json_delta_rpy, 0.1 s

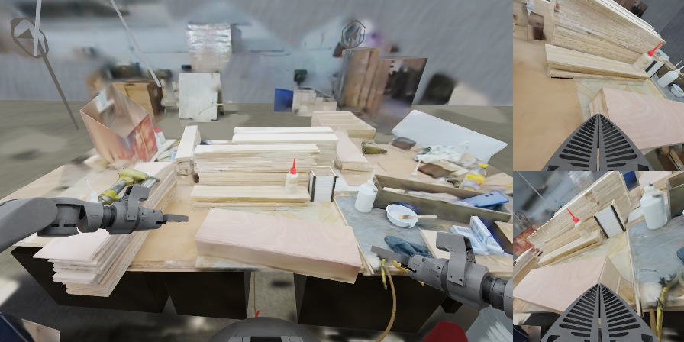R 302 -335 132, 77 42 -48, 14 -84 -52, 0. L 432 284 137, 59 -55 -59, -33 -83 44, 0. Base. Camera -118 24 659, 86 0 -51, 0 -100 0

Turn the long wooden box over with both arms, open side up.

{"right": {"position": {"x": 3.4, "y": 2.7, "z": -13.7}, "rotation": {"roll": 0.0, "pitch": 0.2, "yaw": 0.0}}, "left": {"position": {"x": -1.7, "y": -3.9, "z": -18.1}, "rotation": {"roll": -0.9, "pitch": 0.6, "yaw": -0.7}}}
